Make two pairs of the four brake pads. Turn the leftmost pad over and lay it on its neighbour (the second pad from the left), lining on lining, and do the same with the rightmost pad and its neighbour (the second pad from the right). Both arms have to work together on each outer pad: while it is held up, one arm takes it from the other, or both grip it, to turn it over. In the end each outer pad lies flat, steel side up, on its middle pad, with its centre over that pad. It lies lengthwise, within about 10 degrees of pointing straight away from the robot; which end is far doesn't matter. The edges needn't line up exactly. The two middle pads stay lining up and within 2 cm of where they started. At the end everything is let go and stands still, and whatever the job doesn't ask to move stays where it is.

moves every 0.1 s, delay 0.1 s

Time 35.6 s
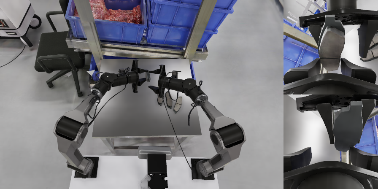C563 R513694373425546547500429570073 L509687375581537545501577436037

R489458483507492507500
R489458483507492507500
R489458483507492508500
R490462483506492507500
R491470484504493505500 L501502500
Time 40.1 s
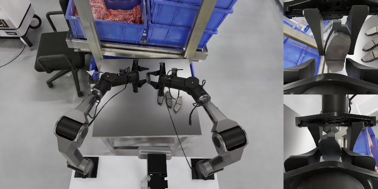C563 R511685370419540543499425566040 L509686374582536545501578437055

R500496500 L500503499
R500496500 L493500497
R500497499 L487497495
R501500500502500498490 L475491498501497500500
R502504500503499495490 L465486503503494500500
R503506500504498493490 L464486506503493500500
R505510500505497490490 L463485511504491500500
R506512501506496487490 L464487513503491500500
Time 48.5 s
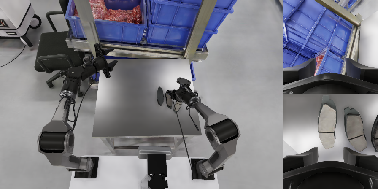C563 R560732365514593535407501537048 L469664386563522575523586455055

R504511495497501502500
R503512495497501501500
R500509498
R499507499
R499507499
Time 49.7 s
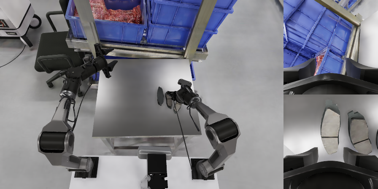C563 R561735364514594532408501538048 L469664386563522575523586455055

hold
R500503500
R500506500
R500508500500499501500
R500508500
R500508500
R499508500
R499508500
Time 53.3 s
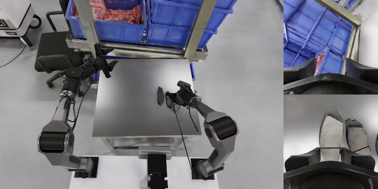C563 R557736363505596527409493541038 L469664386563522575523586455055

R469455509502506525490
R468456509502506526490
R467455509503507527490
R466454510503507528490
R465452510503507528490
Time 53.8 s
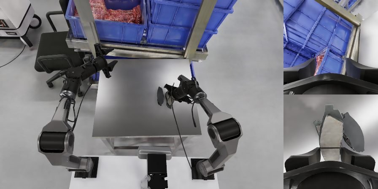C563 R548727365481595525418471550038 L469664386563522575523586455055

R465451510503507529490 L503501498499501500500
R464450510504507529490 L505502496
R464449510504508530490 L514506490497505500516
R464447511504508530490 L521510485496507501516
R465446511504508530490 L531515478494511501508
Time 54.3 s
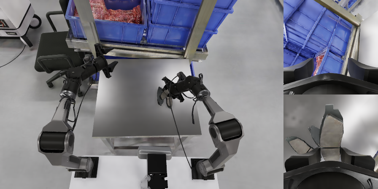C563 R536717367455585525437449559038 L470665385563522574522586455067

R466445512504508529490 L538519472493513501500
R474451511505507524490 L532515475494511501500
R474451511505508524490 L531514474494511501500
R473450511505508525490 L532515472494512501500
R476453509504507523490 L528513475495510501500
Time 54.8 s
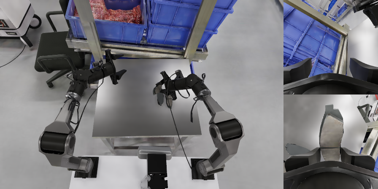C563 R526708370436571529458436564038 L481670378572528563515583446071

R474452508504507524490 L531514474494511501500
R471450506503507526490 L533515473494512501500
R474454505503506523490 L528514475494511500500
R475454504502506523490 L529515479494510500500
R478456504502505522490 L528516484494508500500
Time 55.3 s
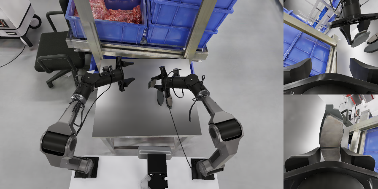C563 R518700373425556535478429566038 L492674370579532552506581441071

R479457503502505521490 L529516486495507501500
R482461502502504518490 L525517492495505501500
R486464501502503515490 L520515498496503500500
R489467500502501513490 L516512501496502500500
R491468499502501512490 L513508502
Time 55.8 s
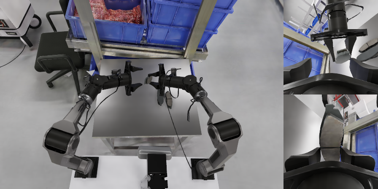C563 R513696375420545540493427568038 L502679366583535543500578437071

R491468498503501511490 L512505502
R491468497503500511490 L510503501
R492469497503500510490 L509503501
R493469497503500509490 L509503501
R493470497503500509490 L509502502
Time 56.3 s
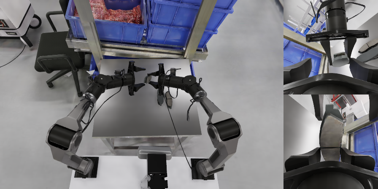C563 R512695375420544541495426567038 L505681367583535543500577437071

R494470497502500509490 L507501501
R494470497502499509490 L505500499
R494472496502499508490 L504499498
R495476496502499507490 L503499498
R497482497502499505490 L503499498
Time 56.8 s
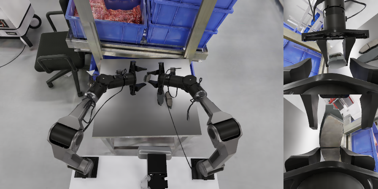C563 R511692375418540542499426567038 L506682368583536543500577437071

R498490498 L503499498
R499497498 L503499498
L502500499
hold
hold
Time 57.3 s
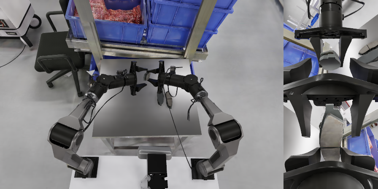C563 R510688375417536542501425566038 L507682368583535543500577436071

hold
L500500500500500500460
L500500500500500500460
L500500500500500500460
L500500500500500500462
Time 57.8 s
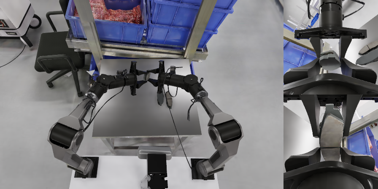C563 R510688375417536542501425566038 L507682368583535543500577436038

L500500500500500500462
L499500500500500500462
R500501500500500499519
R500501500500500500519
R500501500500500500516
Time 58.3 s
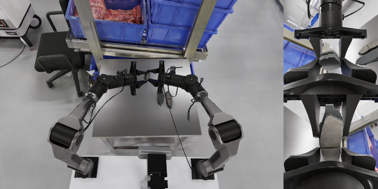C563 R510687375417535542501424565054 L507683368583536542500577436038

R500504501 L499497499
R500506502 L499495498
R500506502 L499496499
R500506501 L499496499
R505504500 L499496499
R509501499 L500497499
R521494501501503499500 L503500498502501503490
R533487504502506500500 L505503499503501505490
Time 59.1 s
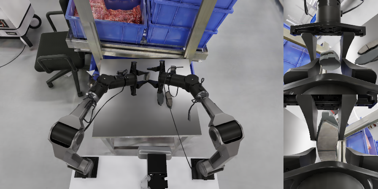C563 R512686374417535542501424565056 L507683368583536542499576436038

R540480508504509501500 L508507499505502508490
R541478511504510501500 L510509500506502510490
R541479513504510501500 L512509501507502512490
R528486509503507501500 L508507503505501509490
R529486510503507501500 L509509505505501510490
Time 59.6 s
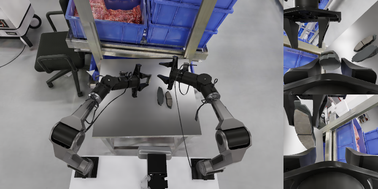C563 R527678378422531554510420560056 L511686365580544540486579440038

R531483511504509501500 L510512506506501511490
R538479514505511501500 L512515507508501514490
R530482511504509501500 L509512507507500511490
R532481512505510501500 L509512508508500513490
R536479513505511501500 L511513509510500515490
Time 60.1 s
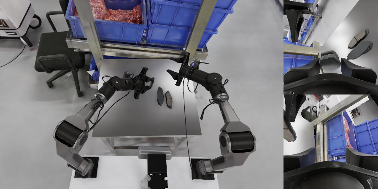C563 R537673381426528562515418555056 L515691364576553539473579445038

R536480513505511501500 L511512510510500515490
R533481512505510501500 L513515511512501517490
R529484510504510501500 L515517512514501519490
R521488508503507501500 L517517513517502522490
R514492507502506501500 L518517514518502522490
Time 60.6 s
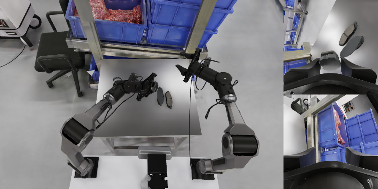C563 R548666384433523571521415548056 L521702362562569538448572454038

R509495506501504501500 L518514515519503522490
R507496505501504501500 L519512515520503522490
R507496505501504501500 L520511514520504522490
R507496505501504501500 L521510514521506522490
R506497504 L522509514521507522490
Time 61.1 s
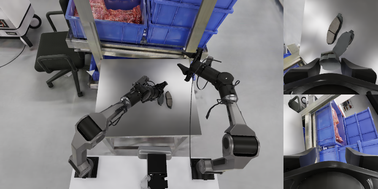C563 R550665385434523572522415547056 L528713361540580545425556466038

R504498503 L523508514521508521490
R502498501 L523507513521508522490
L523506513521509522490
L522506513521509523490
L521504513521510523490
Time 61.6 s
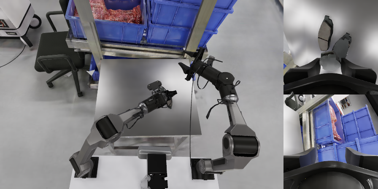C563 R551665386436522573524415546056 L536724361520582553408535481038

L515496514518508516490
L512493514518507515490
L512490514518507515490
L510489515518507515490
L507487514516507513490
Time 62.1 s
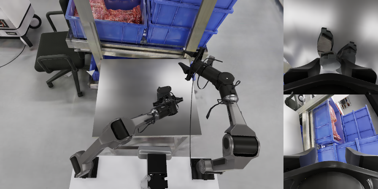C563 R551665386436522573524415546056 L541732361508580560402518489038

L506485514515507511490
L506482515515507511490
L506482515516506511490
L505484514516506511490
L503484513515506510490
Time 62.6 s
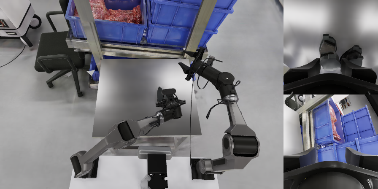C563 R551665386436522573524415546056 L544734361503577563401510493038

L503484513514506510490
L503485513513505510490
L501484513512505509490
L499483512512505507490
L498483512512504506490
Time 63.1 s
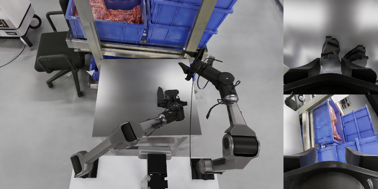C563 R551665386436522573524415546056 L546735361501576565400505496038

L499483512511504506490
L498483512511504506490
L498483512511504505490
L498484512510503504490
L498484511508502503490
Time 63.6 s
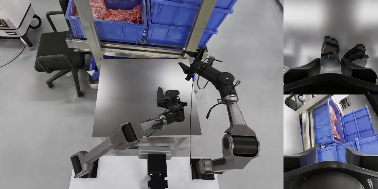C563 R551665386436522573524415546056 L545735362500573568400501498038

L499485509506501501490
L500488506504501500490
L501491504503501500490
L501492502
L501494501
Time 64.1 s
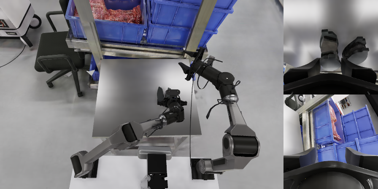C563 R551665386436522573524415546056 L545733364499570571400499500038

L501496500
L501497500
hold
hold
hold
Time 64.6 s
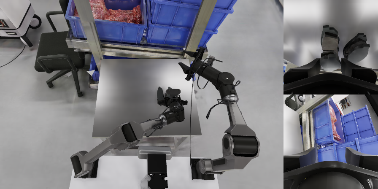C563 R551665386436522573524415546056 L546732364500569572400500501038

hold
L499505500
L499509499499499500490
L499514499
L499520499
L499520499
L498518499
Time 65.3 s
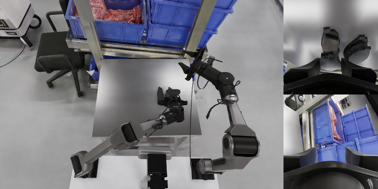C563 R551665386436522573524415546056 L546733364501569572400501500038

L498516499499499501514
L498514499499499501510
L498513499499499501507
L497514498
L497515497497499502500
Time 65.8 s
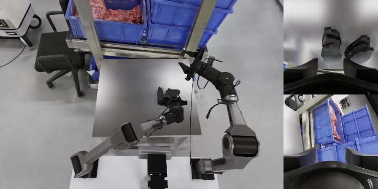C563 R551665386436522573524415546056 L546733365502568573400502501047

L497515497497499502500
L497509497498499502500
L497503497
L491492497
L486483496498499502500
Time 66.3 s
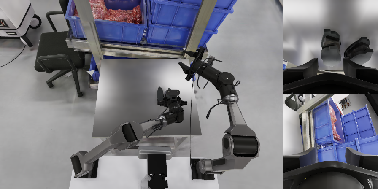C563 R551665386436522573524415546056 L546734364501569573400501500047

L472473494497499502500
L460468492497499502500
L452473493497499502500
L452480495497499501500
L458488496
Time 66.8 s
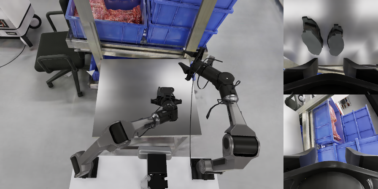C563 R551665386436522573524415546056 L531722361499571571400499500047

L469494497
L474497498498500502500
L478499498
L479500499
L482501499
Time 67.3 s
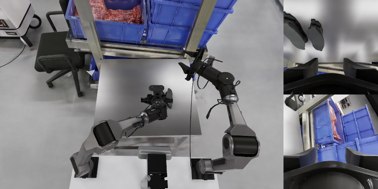C563 R551665386436522573524415546056 L521717359499572570400500499047

L485502500
L488503501
L491505502
L492506502498500503500
L491506501498500503500
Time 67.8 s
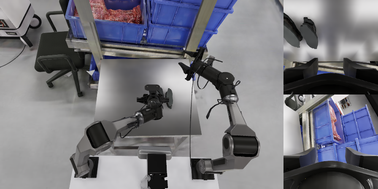C563 R551665386436522573524415546056 L517715358500572570400500499047

L490505501498500503500
L490506501498499502500
L493507501498499502500
L495509501498499502500
L497510501498500502500
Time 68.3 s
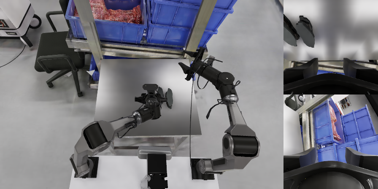C563 R551665386436522573524415546056 L514714358499571570400499499047

L498510501498500502500
L498509502
L498509502
L498508501
L499508501
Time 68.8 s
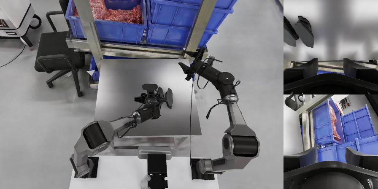C563 R551665386436522573524415546056 L514714359499572570400499499047

L500507500
L500506500
L500504500
hold
hold
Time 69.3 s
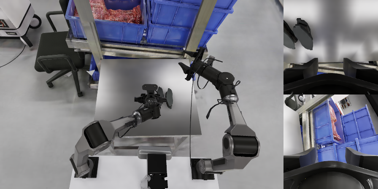C563 R551665386436522573524415546056 L514716359498572569400498499047

hold
hold
hold
hold
hold
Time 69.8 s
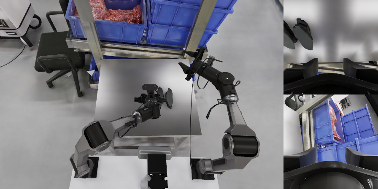C563 R551665386436522573524415546056 L514716359498572569400498499047

hold
hold
hold
hold
hold
